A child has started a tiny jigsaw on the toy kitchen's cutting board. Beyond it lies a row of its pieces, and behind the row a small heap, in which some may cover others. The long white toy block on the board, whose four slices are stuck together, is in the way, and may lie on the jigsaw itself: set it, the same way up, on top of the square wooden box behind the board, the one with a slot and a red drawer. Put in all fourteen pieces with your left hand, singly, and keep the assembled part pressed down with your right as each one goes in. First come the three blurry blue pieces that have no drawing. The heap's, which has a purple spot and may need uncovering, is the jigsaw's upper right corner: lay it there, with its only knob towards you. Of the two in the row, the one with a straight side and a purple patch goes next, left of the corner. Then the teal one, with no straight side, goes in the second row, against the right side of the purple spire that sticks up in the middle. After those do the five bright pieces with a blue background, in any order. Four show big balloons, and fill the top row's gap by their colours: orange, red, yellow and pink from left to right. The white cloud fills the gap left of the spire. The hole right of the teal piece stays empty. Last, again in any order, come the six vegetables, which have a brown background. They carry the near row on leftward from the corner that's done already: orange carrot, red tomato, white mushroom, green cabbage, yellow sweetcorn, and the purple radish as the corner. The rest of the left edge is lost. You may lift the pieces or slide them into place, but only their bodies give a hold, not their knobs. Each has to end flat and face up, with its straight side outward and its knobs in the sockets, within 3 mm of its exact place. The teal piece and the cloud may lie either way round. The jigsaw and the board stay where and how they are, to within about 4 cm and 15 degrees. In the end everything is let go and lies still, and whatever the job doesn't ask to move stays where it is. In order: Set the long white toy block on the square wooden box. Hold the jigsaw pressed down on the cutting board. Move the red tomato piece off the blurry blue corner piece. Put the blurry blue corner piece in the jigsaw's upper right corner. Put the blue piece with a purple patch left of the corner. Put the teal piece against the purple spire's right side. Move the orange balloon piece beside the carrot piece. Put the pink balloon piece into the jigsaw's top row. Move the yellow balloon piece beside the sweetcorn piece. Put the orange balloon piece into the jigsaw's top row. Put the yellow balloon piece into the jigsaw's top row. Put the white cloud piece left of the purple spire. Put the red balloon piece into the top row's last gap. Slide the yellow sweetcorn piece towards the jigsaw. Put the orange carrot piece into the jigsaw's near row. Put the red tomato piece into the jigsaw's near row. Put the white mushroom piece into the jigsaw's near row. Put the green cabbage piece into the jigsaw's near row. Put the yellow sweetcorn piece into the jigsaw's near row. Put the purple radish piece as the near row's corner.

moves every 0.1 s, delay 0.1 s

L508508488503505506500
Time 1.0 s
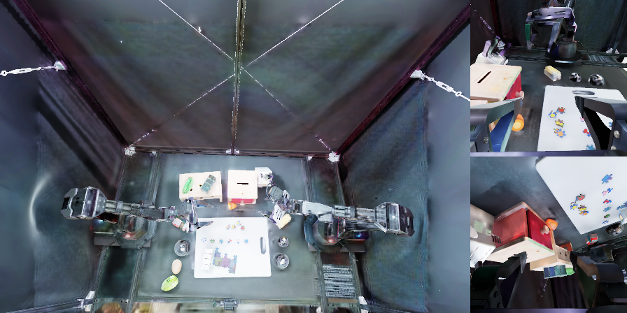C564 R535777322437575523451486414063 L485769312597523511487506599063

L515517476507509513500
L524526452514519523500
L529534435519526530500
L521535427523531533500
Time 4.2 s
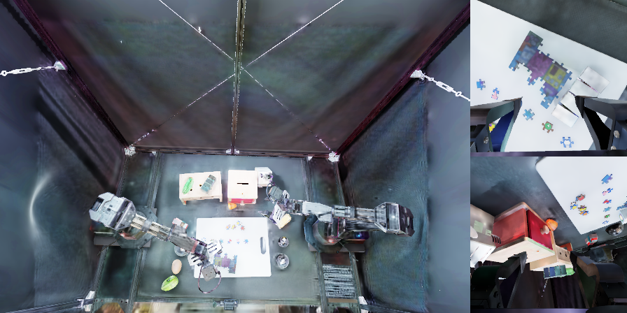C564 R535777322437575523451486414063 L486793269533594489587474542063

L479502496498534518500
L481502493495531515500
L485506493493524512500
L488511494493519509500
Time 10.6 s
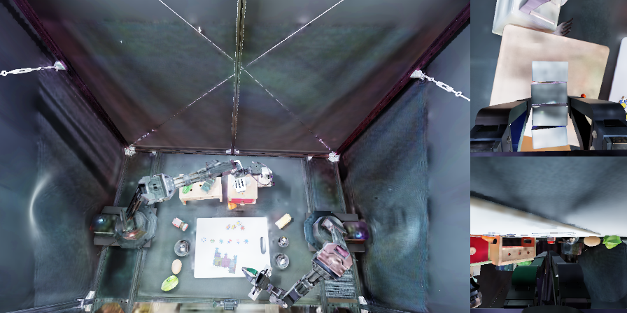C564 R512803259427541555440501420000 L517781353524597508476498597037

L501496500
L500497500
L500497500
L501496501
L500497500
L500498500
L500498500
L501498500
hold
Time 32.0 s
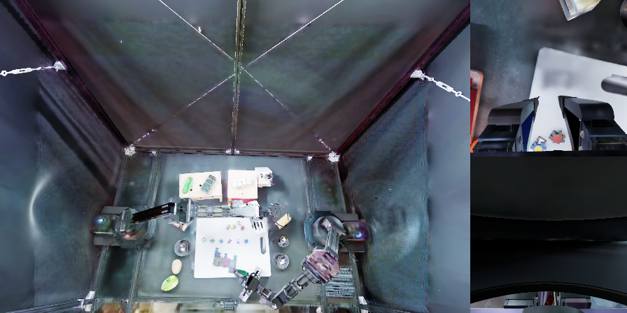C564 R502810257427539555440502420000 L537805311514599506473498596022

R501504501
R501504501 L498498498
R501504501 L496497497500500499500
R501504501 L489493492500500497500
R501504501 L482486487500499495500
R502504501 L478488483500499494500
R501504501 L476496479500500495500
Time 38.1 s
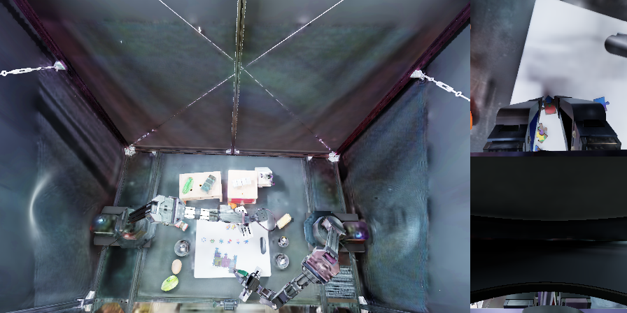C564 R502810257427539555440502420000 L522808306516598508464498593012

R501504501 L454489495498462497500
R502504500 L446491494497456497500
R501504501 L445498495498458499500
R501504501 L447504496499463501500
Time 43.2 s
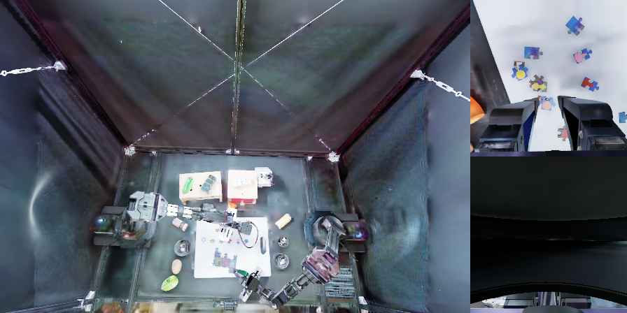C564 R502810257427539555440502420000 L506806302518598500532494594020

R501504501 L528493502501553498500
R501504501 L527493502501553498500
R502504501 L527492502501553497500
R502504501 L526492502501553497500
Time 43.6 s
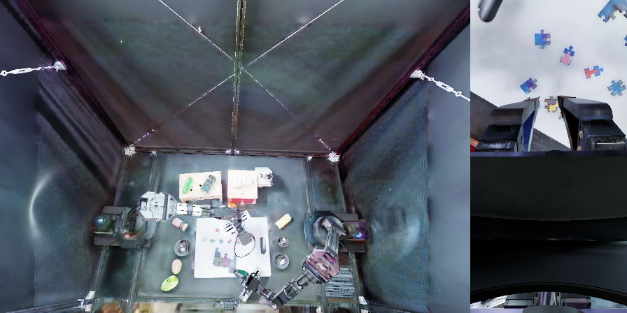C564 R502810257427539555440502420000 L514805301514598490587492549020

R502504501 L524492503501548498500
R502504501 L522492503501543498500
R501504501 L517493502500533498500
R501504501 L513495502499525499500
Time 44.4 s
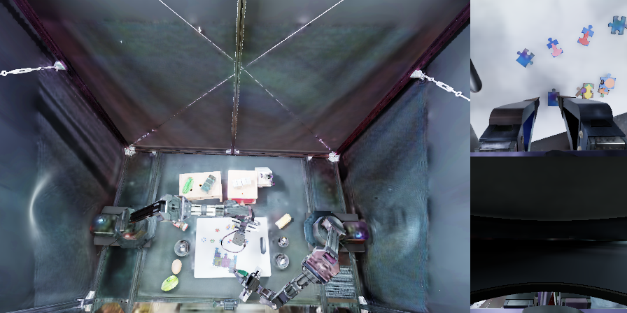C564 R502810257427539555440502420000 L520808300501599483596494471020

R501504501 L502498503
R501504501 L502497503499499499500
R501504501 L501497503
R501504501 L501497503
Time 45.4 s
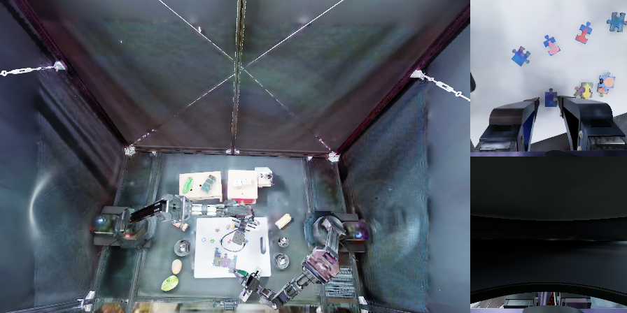C564 R502810257427539555440502420000 L520809301500598483596495471020

R501504501 L501497499
R501504501 L501497499
R501504501 L501497500
R502504501 L501497500
R501504501 L501497500
R501504501 L501497500
R502504502 L500498500
R501504501 L501498500
R502504502 L501498500
R502504501 L500498500
R502504502 L501497500
R502504501
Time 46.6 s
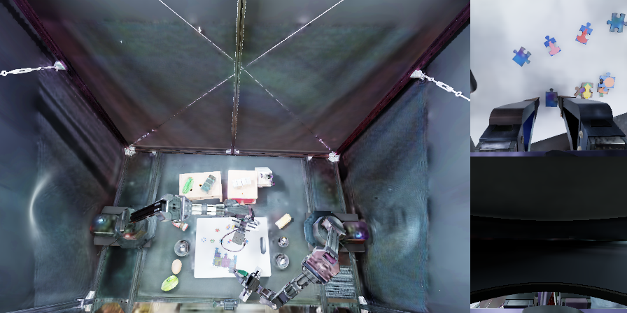C564 R502810257427539555440502420000 L520809301501598482596494471020

R502504501
R502504502
R502504502 L498504499500500501500
R502504501 L496508499500500502500
R502504501 L496508499
R502504501 L494510499500500503500
R501504501 L493513499500500504500
R501504501 L492517499500500505500
R502504500 L492517499500500505500
R501504501 L493517499500500504500
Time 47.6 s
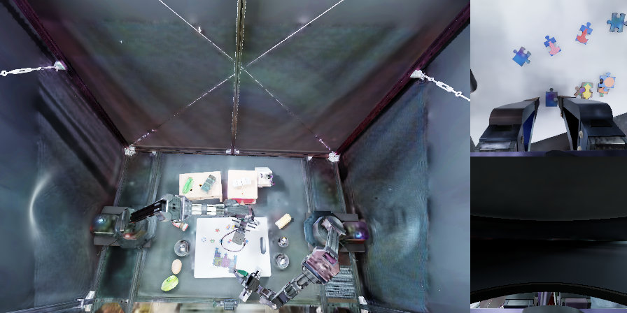C564 R502810257427539555440502420000 L520809301501598482596494471020

R501504501 L494514499500500504500
R502504500 L493514499500500504500
R501504501 L494514499500500504500
R501504501 L494513499500500503500
R502504500 L495511499
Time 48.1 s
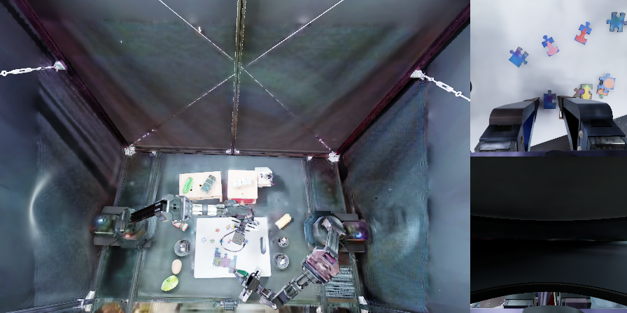C564 R502810257427539555440502420000 L519811301499598482596496471020

R501504501 L496508499
R501504501 L496507499
R501504501 L497506499500500502487
R501504501 L497506499500500502487
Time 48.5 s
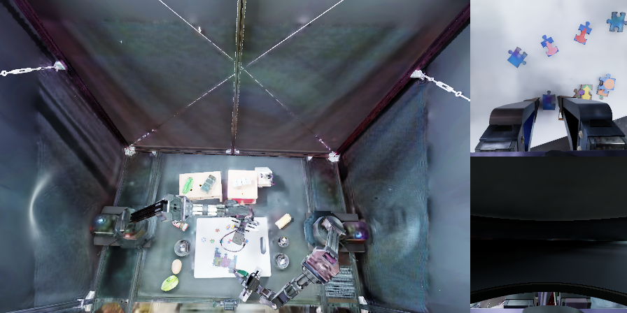C564 R502810257426539555440502420000 L519811301499598482596496471017

R501504501 L496507499500501502494
R501504501 L496507499
R502504501 L496507499
R502504500 L496507499
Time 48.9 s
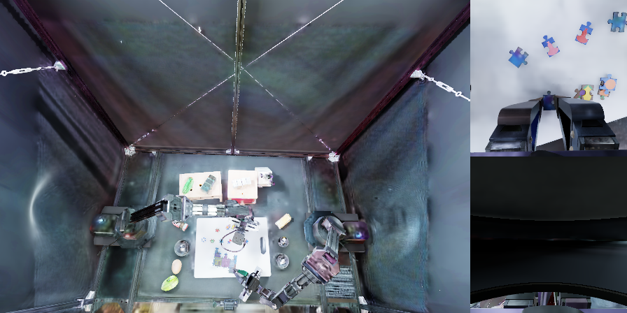C564 R502810257426539555440502420000 L520811301499598482596495471010

R502504501 L496507499
R501504501 L496507499
R501504501 L496507499
R502504501 L496507499
R501504501 L496507499
R502504501 L496507499
R502504501 L496507499
R502504502 L496507499
R501504501 L498501500
R501504501 L500496500500500500500
R501504501 L501491500500500499500
R501504501 L504487500500500497500
R502504500 L505481497500500496500
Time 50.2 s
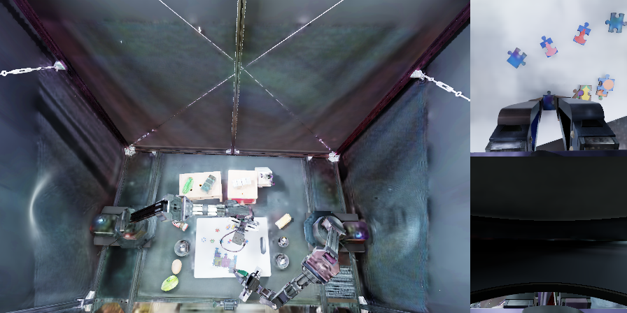C564 R502810257426539555440502420000 L519811301498598482596496471010

R501504501 L505476493500499494500
R501504501 L502475478500496494500
R501504501 L500477464499493494500
R501504501 L496482445499491495500
R501504501 L494483435498490495500
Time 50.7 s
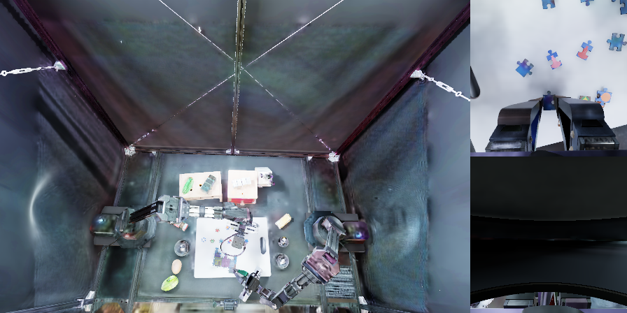C564 R502810257426539555440502420000 L518807295503598482598494479010

R501504501 L490489439498491497500
R501504501 L489494446498492499500
R501504501 L490499465499494500500
R502504500 L492501480500496500500
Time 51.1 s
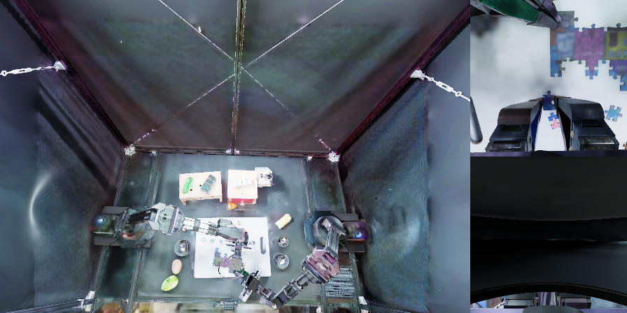C564 R502810257426539555440502420000 L514808275504598482599494490010

R502504500 L494500491500498500500
R501504501 L497498496500499500500
R501504501 L499497497
R501504501 L499496497
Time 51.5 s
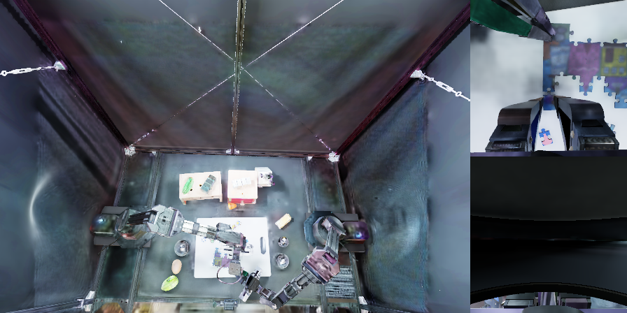C564 R502810257426539555440502420000 L512810272502598483600496493010

R501504501 L500496497
R502504501 L501495497
R502504500 L502493497
R502504502 L502494497
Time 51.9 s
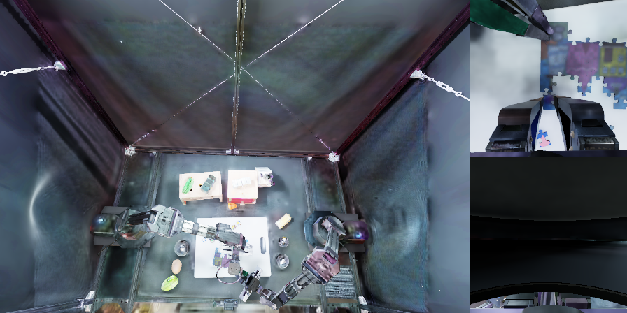C564 R502810257426539555440502420000 L511811272502598483600497493010

R501504501 L502493496
R502504500 L502493496
R502504501 L502494497
R501504501 L501494497
R501504501 L501496499
R502504500 L501497499
R501504501
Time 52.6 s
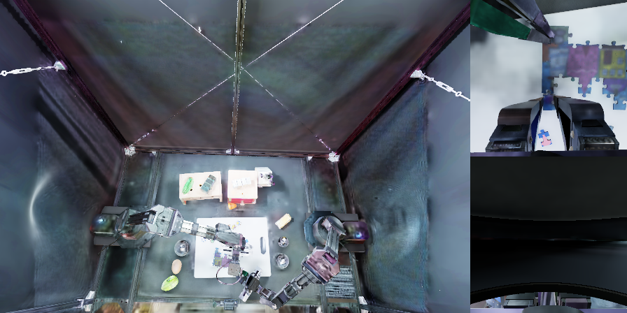C564 R502810257426539555440502420000 L511810272503598483600496493010

R501504501
R501504501
R501504501 L500500500500500501500
R501504501 L500501500
R502504500
R502504501 L501502500
R501504501 L501502500
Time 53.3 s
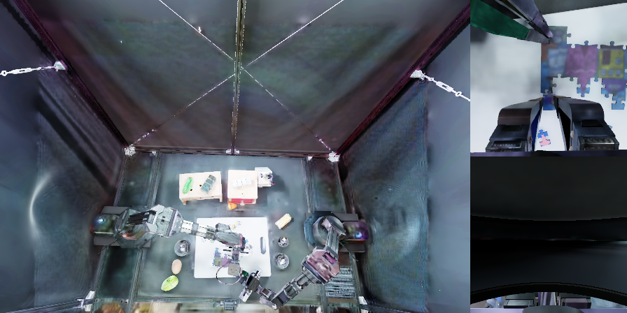C564 R502810257426539555440502420000 L511810272503598483600496493010

R501504501 L501502500
R502504501
R501504501
R502504501
R502504500
R501504501
R501504501 L501502500
R501504501
R501504501 L500503500
R501504501 L499503501
R502504501
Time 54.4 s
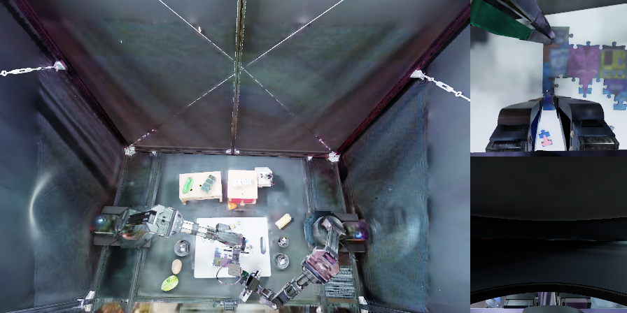C564 R502810257426539555440502420000 L511810272503598483600496493010

R502504501
R501504501
R502504501
R502504501
R502504501
R502504501
R501504501 L499500500
R502504500 L499500499500500501511
R501504501 L499500499500500501511
R501504501 L500500500500500500507
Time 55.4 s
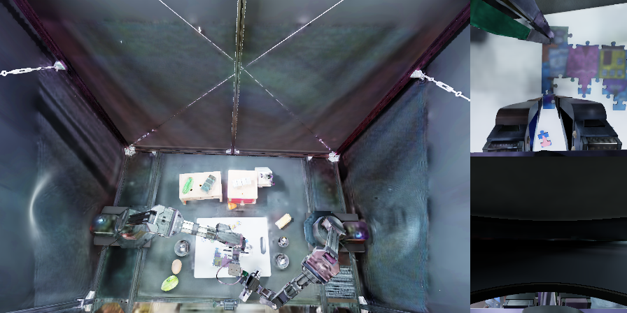C564 R502810257426539555440502420000 L511810272502598483600497493019

R501504501 L502499500
R502504500
R502504501
R501504501
R501504501
R502504500 L501495500
R501504501 L502492500500500498500
R501504501 L504487500499499497500
R502504500 L506481500499497496500
R502504500 L507482501499490496500
R501504501 L508485503499484497500
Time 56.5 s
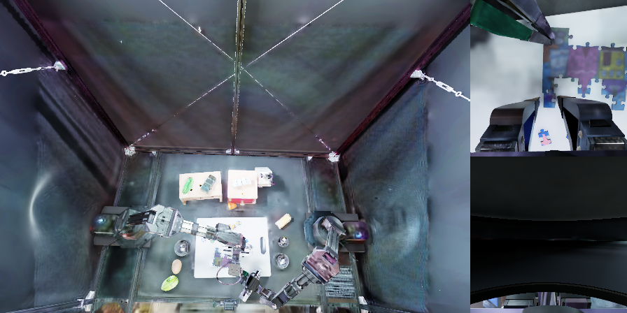C564 R502810257426539555441502420000 L512808272503598482600496496020

R501504501 L510488506499473498500
R502504500 L512491510499464499500
R501504501 L515491514498455498500
R501504501 L517492517498450498500
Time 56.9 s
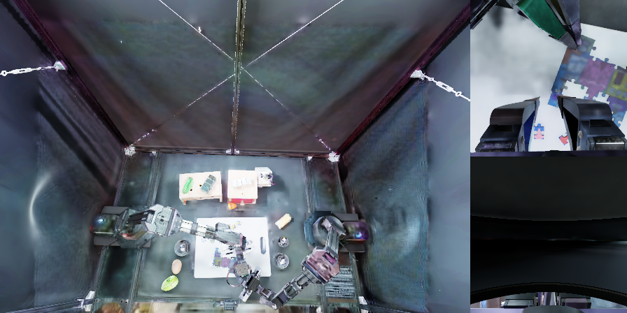C564 R502810257426539555441502420000 L515807273509598484594496533020

R501504501 L517491518498447498500
R501504501 L516492518498447499500
R501504501 L517492518498447498500
R501504501 L519492518498448498500
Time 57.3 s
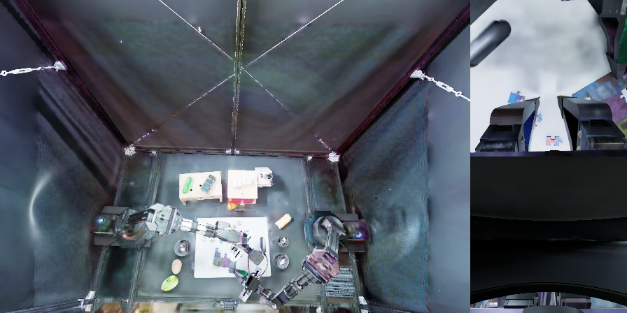C564 R502810257426539555441502420000 L520806278517598492552498585020

R502504501 L519494518498448498500
R502504500 L518498519498447499500
R502504501 L516499519499452499500
R501504501 L514499517499457499500
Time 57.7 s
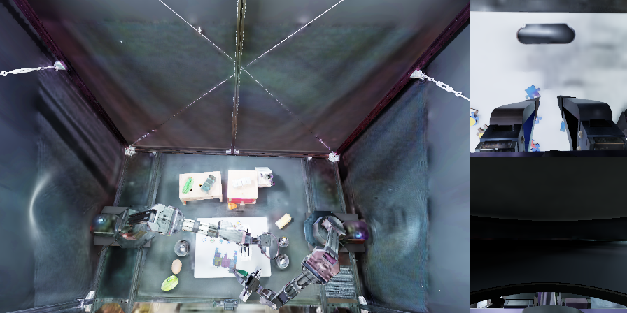C564 R502810257426539555441502420000 L525805283519598502487501599020

R501504501 L510501515500467499500
R502504500 L508502513501475500500
R502504500 L503506511501485501500
R501504501 L499510509502492502500
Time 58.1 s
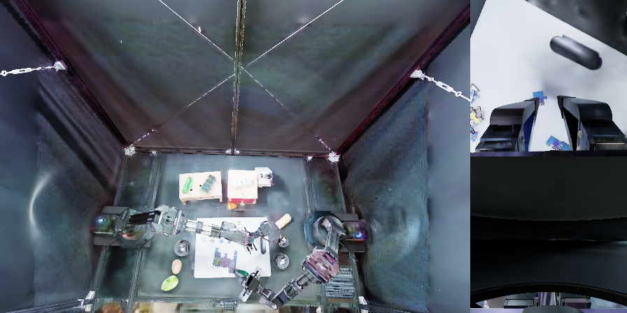C564 R502810257426539555441502420000 L528805286516598508449502586020

R501504501 L497510508502496502500
R502504501 L497509508502498502500
R501504501 L498507507
R502504501 L497507506501499502500
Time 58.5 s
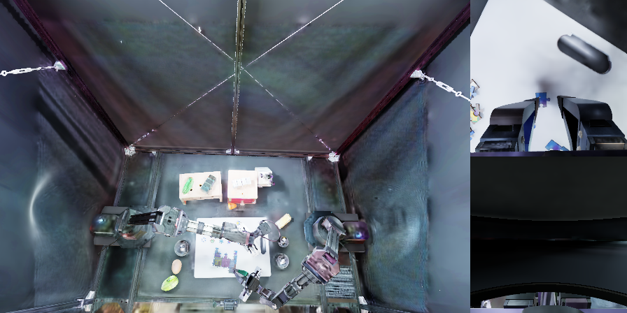C564 R502810257426539555441502420000 L527808287514599510444500583020

R502504502 L498505506
R501504501 L498504506
R501504501 L499503506
R502505501 L500502506
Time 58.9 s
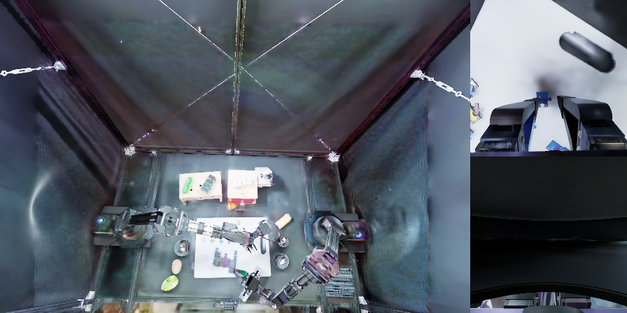C564 R502810257426539555441502420000 L526809287513599510444499583020

R502504500 L500502506
R501504501 L500502506
R501504501 L500502505
R502504501 L500500504
R502504500 L500500502
R501504501
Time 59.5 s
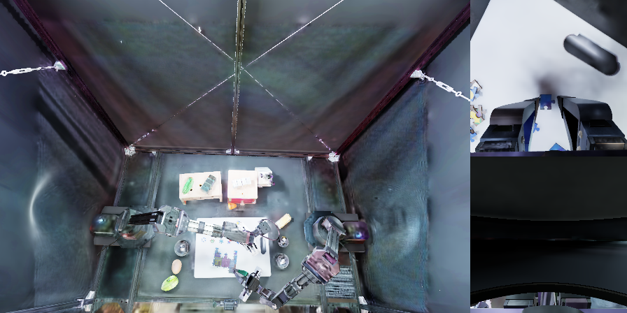C564 R502810257426539555441502420000 L527809288513599510444498583020

R501504501
R501504501
R502504500 L499503501
R501504501 L498505502501500501500
R501504501 L497506502
R502504500 L496507501500500502500
R502504500 L496510500500500503500
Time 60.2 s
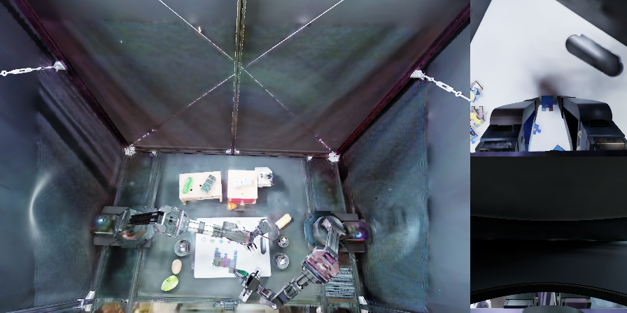C564 R502810257426539555441502420000 L526810289512599511444497583020

R501504501 L495513501500500503500
R501504501 L496510501
R502504500 L496510501
R501504501 L496510500
R501504501 L496510500
R501504501 L496510500
R502504501 L496510500
R501504501 L497510500
R502504501 L496510500
R502504501 L496510501
R502504501 L496510501500501503487
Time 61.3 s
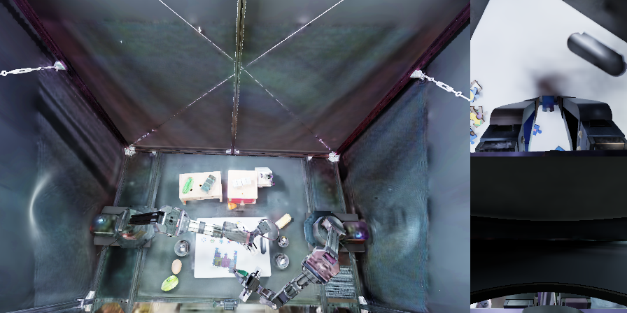C564 R502810257426539555441502420000 L526811289511599511444497583020

R502504501 L496510500500501503487
R502504501 L497509499500501502493
R502504502 L497510497
R502504501 L497510497
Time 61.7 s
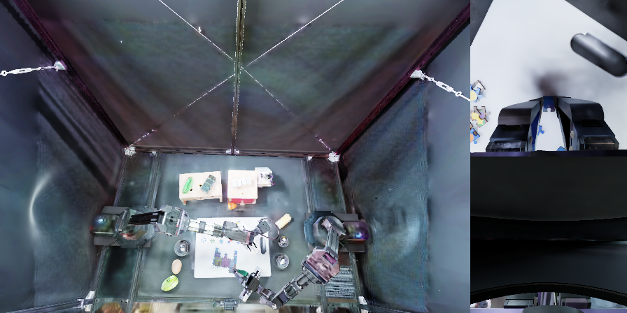C564 R502810257426539555441502420000 L526811290510599511443496582010

R502504501 L497510497
R502504501 L499504497500501500500
R501504501 L501498496
R501504501 L502493496499501498500
R502504500 L503488496499501497500
R502504500 L503483494499498496500
R501504501 L502478493499495495500
R501504501 L493477487498483495500
R502504501 L485480481498472496500
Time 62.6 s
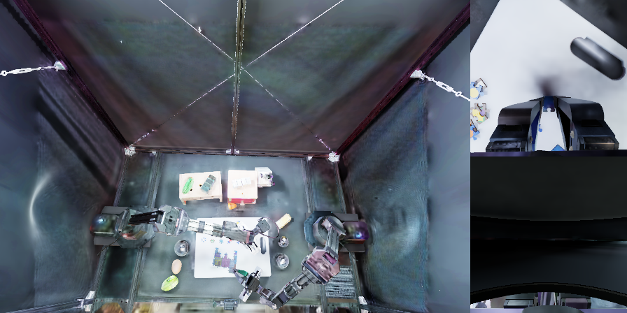C564 R502810257426539555441502420000 L526809290512599512437498578010

R502504500 L477484473497462497500
R502504501 L471486467497457498500
R501504501 L469492470498459500500
R501504501 L469497475499464501500
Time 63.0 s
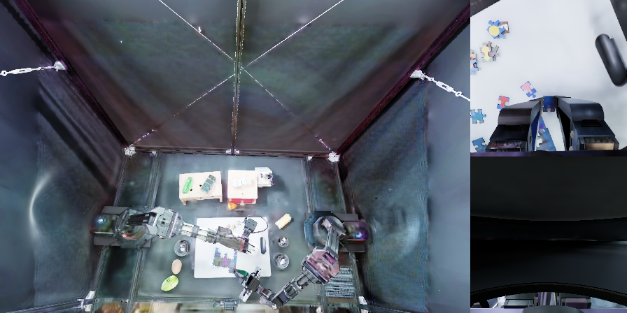C564 R502810257426539555441502420000 L518806283507599514407502536010

R501504501 L474502483500477502500
R502505501 L480504491501487503500
R502504500 L486505495501495503500
R502504502 L490504497
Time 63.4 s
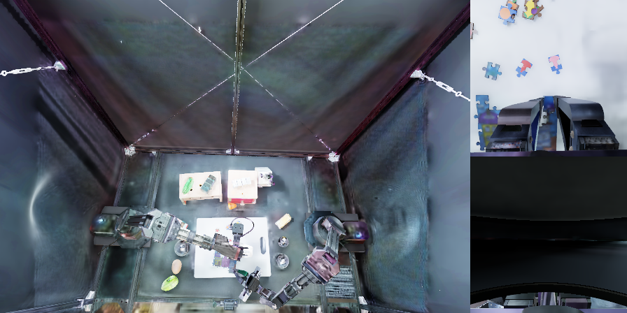C564 R502810257426539555441502420000 L510808278500599515400499506010

R501504501 L492503497501501502500
R502504501 L494502497
R502504501 L495500496
R502504501 L496500496
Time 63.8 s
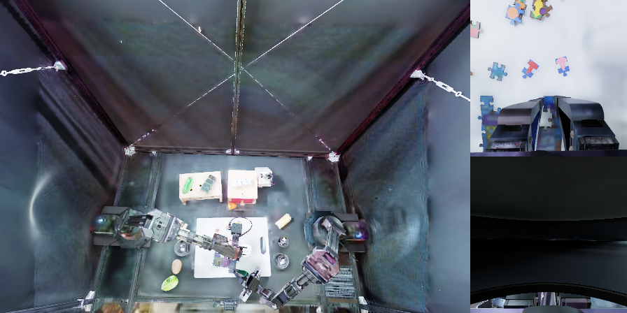C564 R502810257426539555441502420000 L508809279498599516400497505010

R502504501 L497499495
R502504501 L497499495
R502504501 L497499495
R501504501 L497499495
R502504500 L497500496
R502504501 L498500498
R501504501
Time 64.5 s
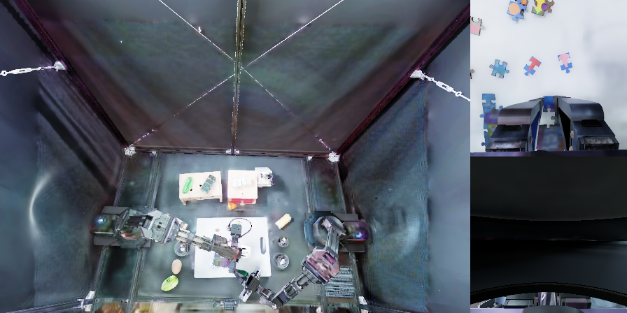C564 R502810257426539555441502420000 L507810278497599517400496506010

R501504501 L500498500
R502504501 L500498500
R502505501
R502504500 L501498500
R501504501
R501504501
R502504500
R502504500
R501504501
R501504501 L500501500
R502504501 L499502500
R502504500 L500502500
R501504501 L500502500500500501500
R501504501
